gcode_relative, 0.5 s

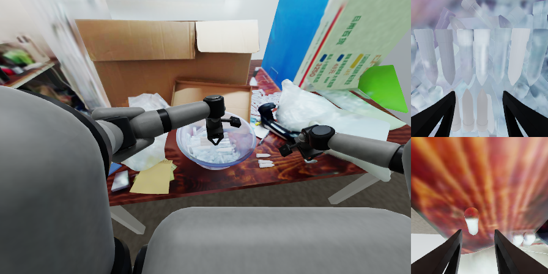R 461 -399 41, 1 -44 -90, 100 4 -1, 36. L 521 17 88, 2 -10 -99, -100 -7 -2, 52. Base. Camera 63 59 572, 70 0 -72, 0 -100 0

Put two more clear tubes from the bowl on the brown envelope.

T1 G91 G1 X-1.4 Y-22.1 Z-14.5 A0.2 B-0.2 C0.5 S37.4
T2 G91 G1 X-3.0 Y-1.6 Z-20.8 A0.0 B0.3 C0.1 S53.4
